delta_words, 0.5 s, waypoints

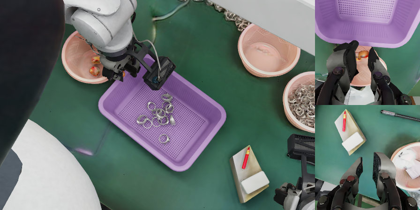R 265 770 85, 7 91 41, 99 0 -15, 17. L -81 822 355, 5 100 -3, -57 0 -82, 14. Camera 949, 0 95 32, 100 0 0

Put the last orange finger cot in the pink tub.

R right 0 tipaway 0 open 1 L left 93 down 28 away 64 tipnear 1 ccw 5 tipright 1 close 14
